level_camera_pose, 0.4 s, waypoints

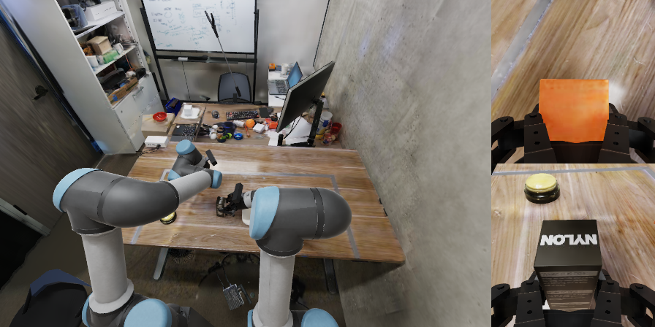R -110 898 536, -81 57 14, 17 0 99, 38. L -176 886 701, 31 94 14, 44 -1 -90, 42. Camera 979, 0 74 68, 100 -1 0
R473725384419557514517500599038 L456722425531594514544499410042

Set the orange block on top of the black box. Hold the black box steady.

R473725384419557514517500599000 L456720426531594515544500410002
